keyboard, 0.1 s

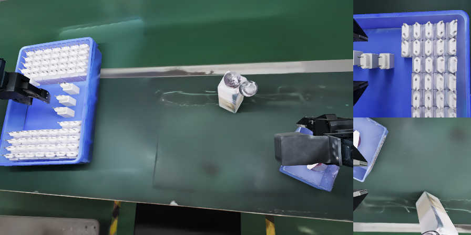R 189 538 108, -17 93 33, 0 -33 94, 34. L -534 543 247, 0 100 0, -100 0 -1, 57. Camera 715, -19 94 29, 98 19 0

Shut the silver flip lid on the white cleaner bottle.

R> a6 r6 w6 i3 q3 j1
